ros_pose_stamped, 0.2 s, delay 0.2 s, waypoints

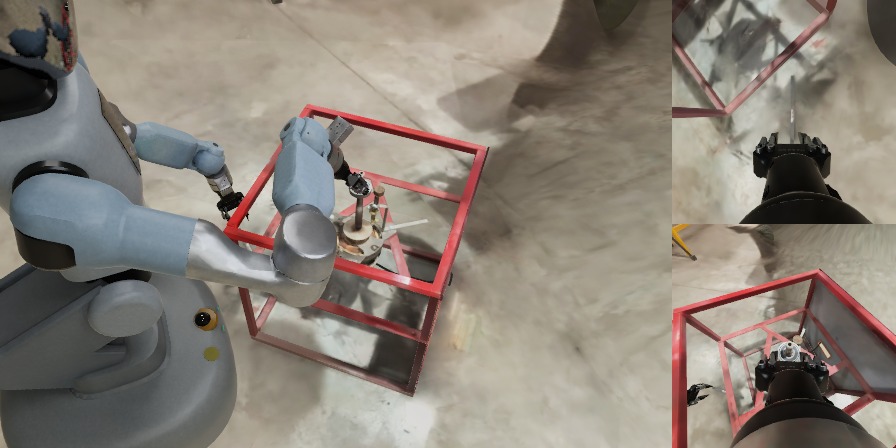R 586 46 525, 52 20 -83, 35 -94 -1, 50. L 320 422 105, 18 -8 -98, -98 -11 -17, 48. Camera 187 -805 1469, 24 61 -76, 93 -37 0
right_pose: {position: {x: 0.5863, y: 0.0464, z: 0.5254}, orientation: {x: -0.941, y: -0.170, z: -0.287, w: 0.055}}
right_gripper: {position: 0.0503}
left_pose: {position: {x: 0.3203, y: 0.4216, z: 0.1047}, orientation: {x: -0.740, y: 0.665, z: -0.095, w: 0.031}}
left_gripper: {position: 0.0475}

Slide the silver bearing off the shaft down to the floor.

right_pose: {position: {x: 0.5879, y: 0.0483, z: 0.6001}, orientation: {x: -0.939, y: -0.172, z: -0.291, w: 0.055}}
right_gripper: {position: 0.0174}
left_pose: {position: {x: 0.3274, y: 0.4282, z: 0.1985}, orientation: {x: -0.735, y: 0.671, z: -0.079, w: 0.059}}
left_gripper: {position: 0.0561}
